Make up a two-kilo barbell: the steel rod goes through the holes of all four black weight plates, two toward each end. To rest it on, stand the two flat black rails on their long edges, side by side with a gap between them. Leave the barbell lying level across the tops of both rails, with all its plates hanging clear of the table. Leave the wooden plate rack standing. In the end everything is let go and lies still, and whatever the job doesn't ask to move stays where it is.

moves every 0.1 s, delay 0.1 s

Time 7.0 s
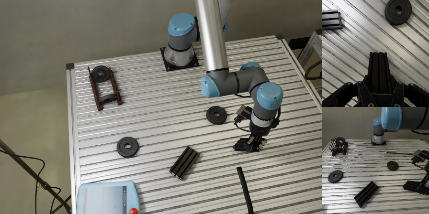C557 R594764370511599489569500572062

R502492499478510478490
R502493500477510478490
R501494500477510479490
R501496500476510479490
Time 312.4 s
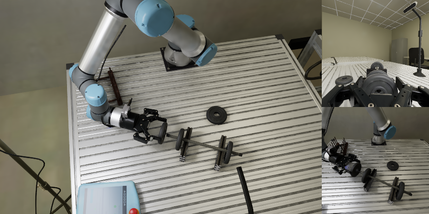C557 R509761386595500469469500405085

R519502494
R517502494
R518501494
R519500493
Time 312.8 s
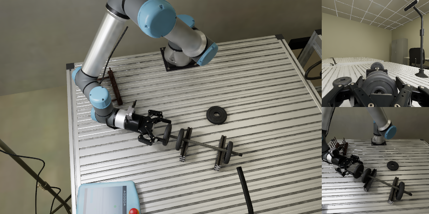C557 R514761385595499469469501405085

R517500494
R517499494
R516500494
R514501495
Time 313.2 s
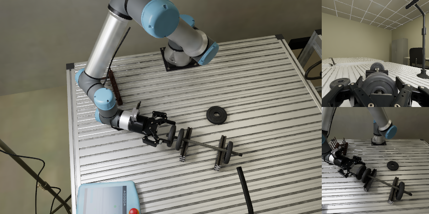C557 R518762384595499469469501405085

R511502496
R508502497
R504503498
R502503498
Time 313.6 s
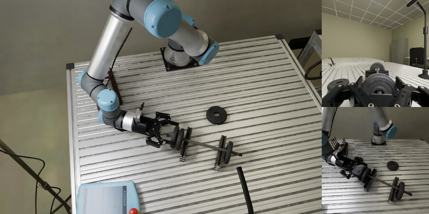C557 R521762383595499469469501405085

R501503499
R500503499
R500502499
R500502499499500500514
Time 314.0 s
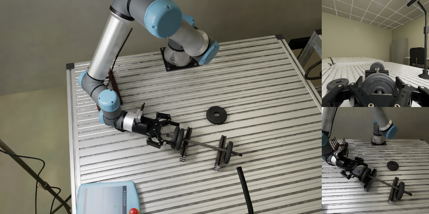C557 R521762382595499469469501405085

hold
hold
hold
hold
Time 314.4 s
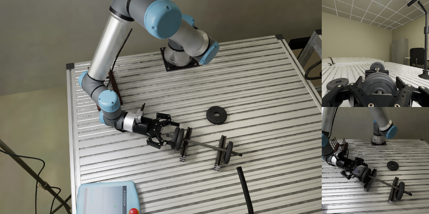C557 R522763382595499469469500405087

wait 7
R498494501
R497489502
R488472504
R479457507
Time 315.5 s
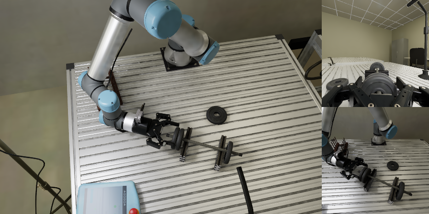C557 R521762382595499469469500405088

R485451505494494502460
R494449503489488504460
R507450500483483506460
R518452497480479507490
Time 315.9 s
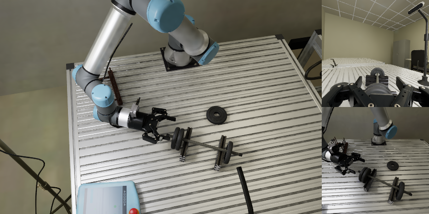C557 R518752383596499473473496404079

R527453495478477507469
R532453493477476507485
R527464494482481505493
R519475496487487504493
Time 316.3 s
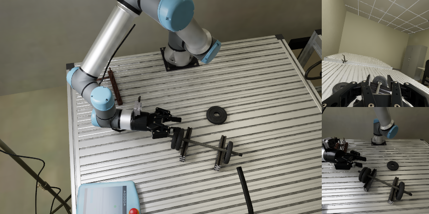C557 R523741382600502490491479403044

R511485498492493502500
R506492499496496501500
R503495500
R501497500
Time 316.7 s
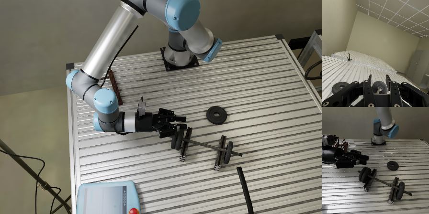C557 R527736381600504498500471404040

hold
hold
hold
hold
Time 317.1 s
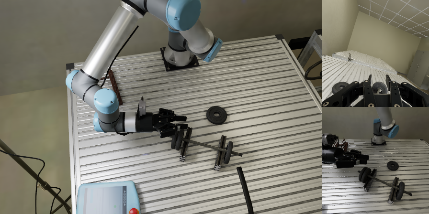C557 R527736381600504500501470405040

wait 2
R501502501498500501500
R506504505494496503500
R513509511486491506500
R521514518476485510500
R527520524467477514500
R530526529458470517500
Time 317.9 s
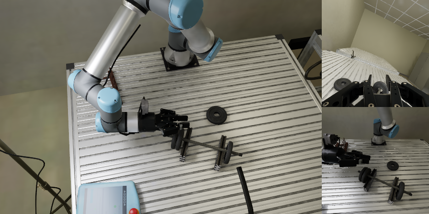C557 R530737383599509505508460409040

R530533531450463520500
R527538531444457521500
R522541527440451522500
R515542520437445523500
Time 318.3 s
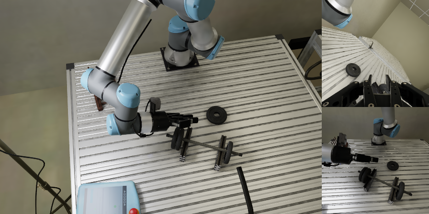C557 R537744390592531525540433437040

R508539510437441523500
R502534499438438524500
R497526488440436525500
R494516478444436525500
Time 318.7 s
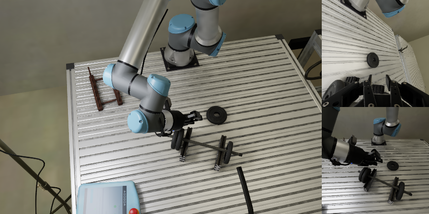C557 R540754394566565537570428503040

R492505470448438526500
R492494464453441526500
R494485462458446525500
R496479463464453523500
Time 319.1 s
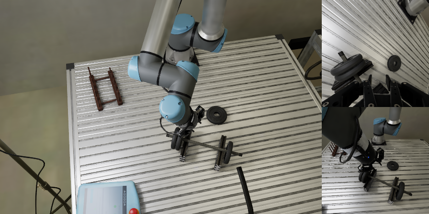C557 R538757388530592527564460565040

R499476466470460521500
R500476472476468517500
R501481480483477513500
R501487487489485508500
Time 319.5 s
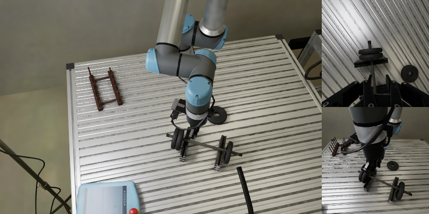C557 R537751380506600507541491591040

R501492493494492505500
R501496497497496502500
hold
hold
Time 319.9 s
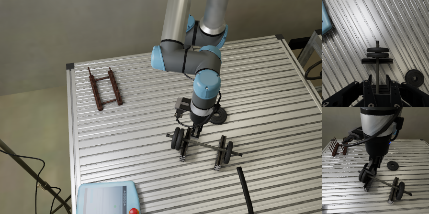C557 R537749377501600501532499595040

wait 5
R500507500
R500512500
R500516500
R500521500
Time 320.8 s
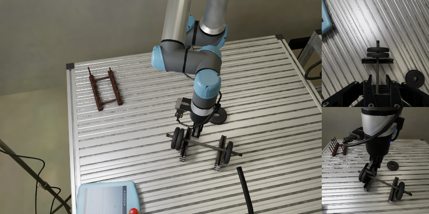C557 R537749377500600500532500595040

R500523500
R500523499
R500524499
R500525500
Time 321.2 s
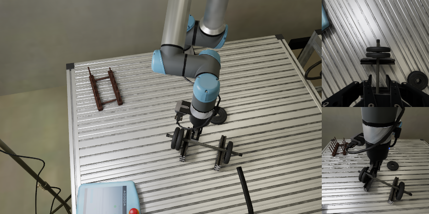C557 R537754377500600500532500595040

R500524500
R501524500
R501524500
R501523500
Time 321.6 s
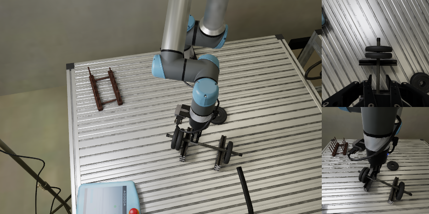C557 R537760377500600500532500595040

R500524500
R500525500
R500520500
R500518500
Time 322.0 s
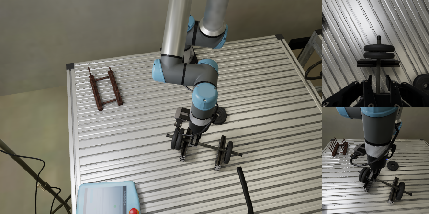C557 R537765377500600500532500595040

R500516500
R500514500
R500512500
R500510500
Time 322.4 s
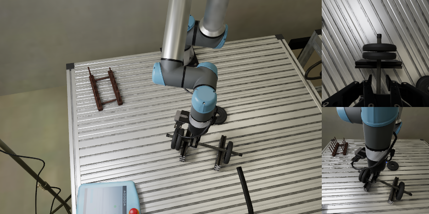C557 R537769377500600500532500595040

R500508500
R500506500500500500460
R500504500500500500460
R500503500500500500460
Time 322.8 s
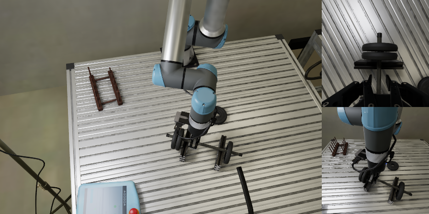C557 R537771377500600500532500595040

R500502500
R500502501500500500476
R500501501500500500488
R500501501500500500488
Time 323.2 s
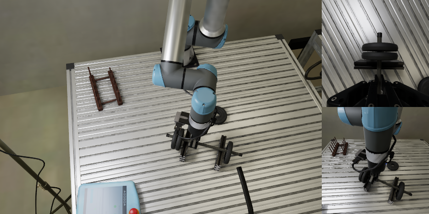C557 R537771377500600500532500595012

R500501501501500500489
hold
hold
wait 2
R500498501
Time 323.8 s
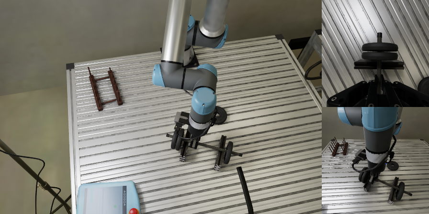C557 R537771377500600500531500595012

R500494501
R500487501
R500480500
R500469499
R499460497
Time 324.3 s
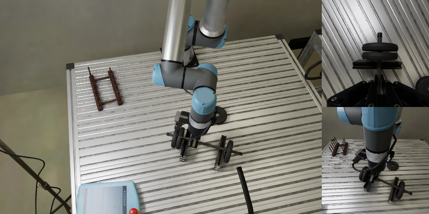C557 R538770378501600501531499595012

R499458498
R499458498
R499468498
R499477498
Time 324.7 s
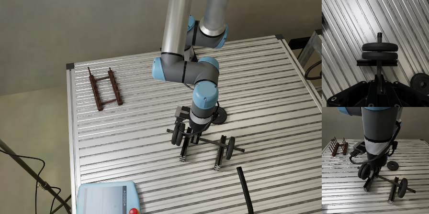C557 R538761378501600501531499595012

R499485497
R499490497
R499493497
R499495498
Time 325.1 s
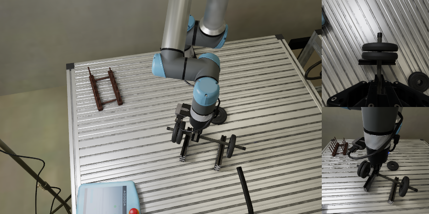C557 R538757378501600501531499595012

R499497498
hold
hold
hold
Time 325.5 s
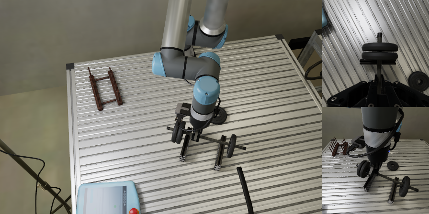C557 R537756377500600500531500595012

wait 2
R500501501500508500490
R501500501500516500490
R501500501500524500490
R502501501500529500490
R503501500500532500490
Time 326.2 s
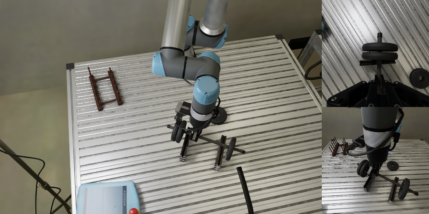C557 R537756377500600500542500591012

R504500500500533500490
R505500500500534500490
R506500500500534500490
R507500499500534500490
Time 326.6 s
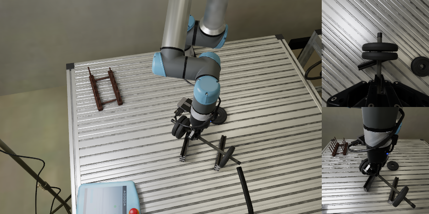C557 R538756377500600500565500576012

R508500499500534500490
R508500498500534500490
R509501498500534500490
R509501498500533500490
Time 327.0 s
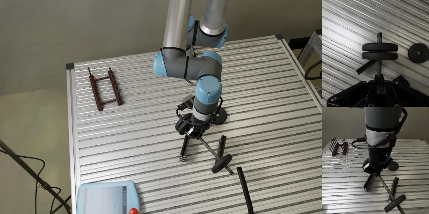C557 R539756377500600500584500555012

R509501498500533500490
R510501498500533499490
R510501497500534499490
R511501497500534499490
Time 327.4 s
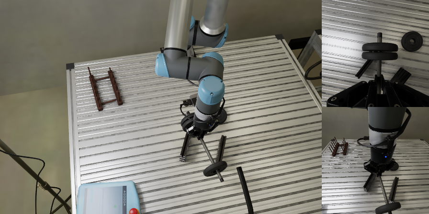C557 R541756376500600500596500529012

R511501497500534500490
R511501497500534500490
R511501497501534500490
R511501497501534500490
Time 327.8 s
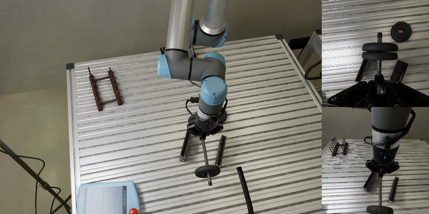C557 R543756375500600500600500501012

R511501497501533500490
R511501498501533500490
R511501498500533500490
R511501498500534500490
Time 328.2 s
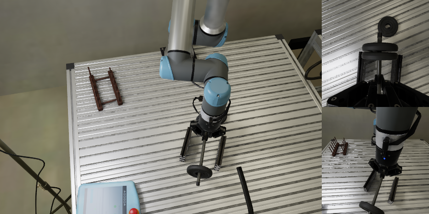C557 R545756374500600500596500473012

R511501498500534500490
R511501497500534500490
R511501497500534500490
R511501497500534500490
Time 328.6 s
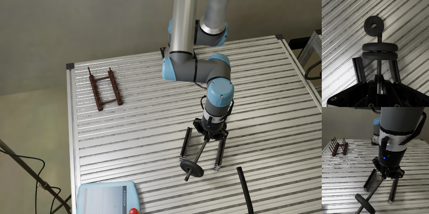C557 R548756374500600500585500447012

R511501497500533500490
R509501498500525500490
R508501498500524500490
R507501498500523500490
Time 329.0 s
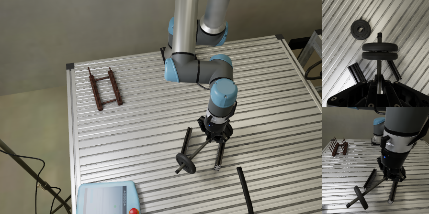C557 R550756373500600500568500427012

R507501498500521500490
R506501499500521500490
R506501499500521500490
R506501499500521500490
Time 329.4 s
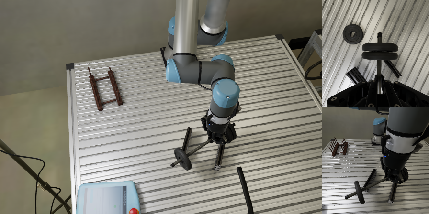C557 R551756373500600500553500415012

R505501499500516499490
R505501499500516499490
R505501499500517499490
R505501499500518500490
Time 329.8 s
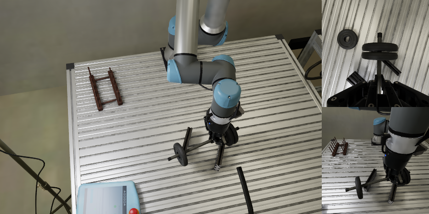C557 R552756373500600500540500408012

R505500499501516500490
R505500499501517500490
R505501499501519500490
R504501500501519500490
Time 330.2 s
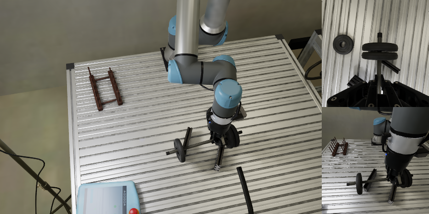C557 R553756372500600500526500403012

R505501500500523500490
R505501500500526500490
R504501500500522500490
R504501499500524500490
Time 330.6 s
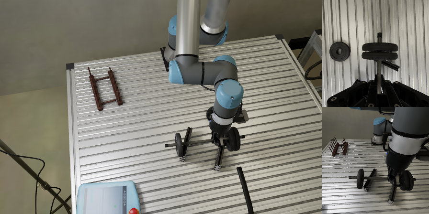C557 R554756372500600500508500400012

R503501499500525500490
R503501499500528500490
R503501499500531500490
R502501500500524500490
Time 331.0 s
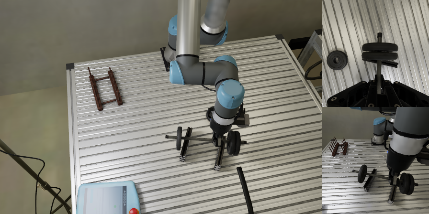C557 R554756372500600500487500401012

R502501500500517500490
R501501500500510500490
R501501500501505500490
hold
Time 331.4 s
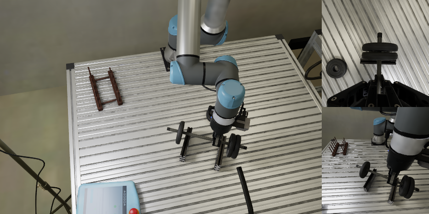C557 R555756372500600500471500404012

hold
R501501501
hold
hold
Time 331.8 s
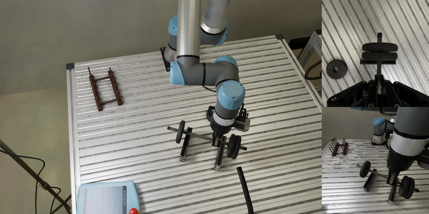C557 R555756372500600500469500405012

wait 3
R500506500
R500512500
R501515500
R501520501
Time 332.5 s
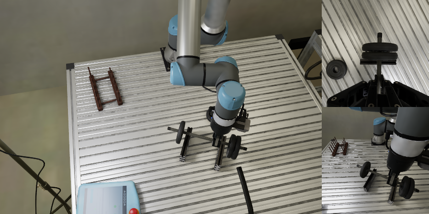C557 R555757372500600501469501405012

R501522500
R500522500
R500523500
R500523501
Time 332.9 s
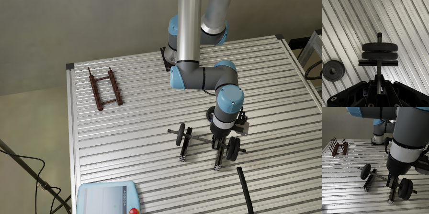C557 R555762371500600501469501405012

R500520501
R500519501
R500517501
R500515501
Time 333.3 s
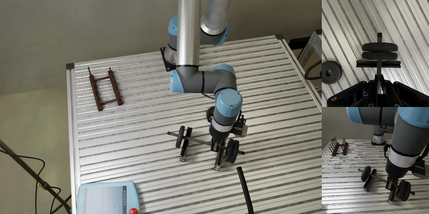C557 R555766371500600501469501405012

R501513501
R501510501
R500508501
R500506501
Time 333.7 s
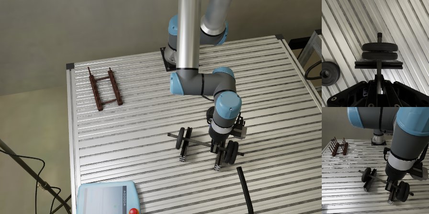C557 R555769371500600501469501405012

R500505501
R500504501
R500503501
R500502501500500500528
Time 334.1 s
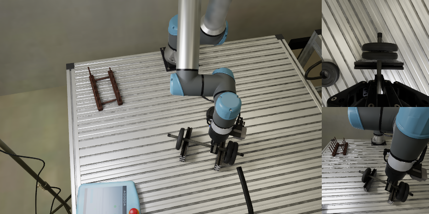C557 R555770372500600501469500405012

R500502501500500500528
R500501500500500500528
R500501501500500500528
R500501501500500500516
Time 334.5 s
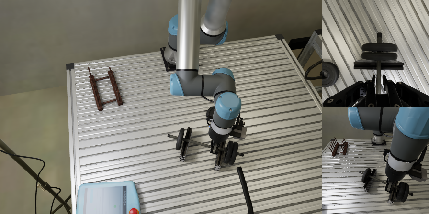C557 R555771371500600500469500405031

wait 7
R500493500
R500486500
R500469500500500500540
R500453499500500500540
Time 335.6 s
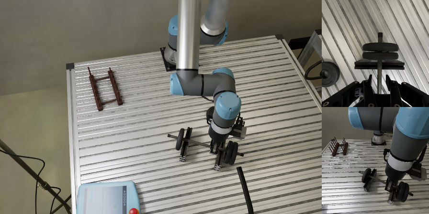C557 R555770372500600500469500405040

R500459499500500500540
R500468499500500500540
R500481500500500500532
R500489500500500500516
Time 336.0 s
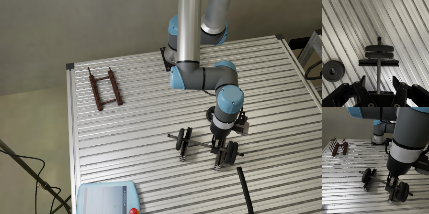C557 R555761372500600501469501405076

R500494500500500500508
R500496499499500500507
R500498499
hold
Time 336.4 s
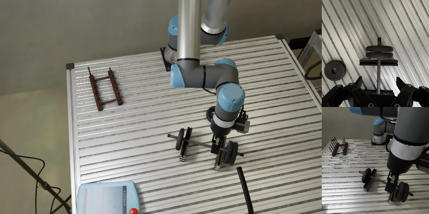C557 R555759372500600501469501405088

hold
hold
hold
hold
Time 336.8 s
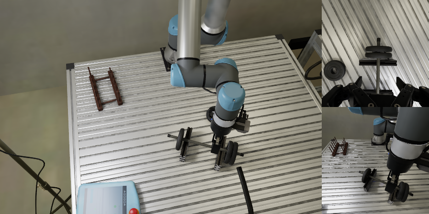C557 R555759371500600500469500405088

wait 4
R503502506501497500500
R511507523501490500500
R523515548501479500500
R533523575500468500500
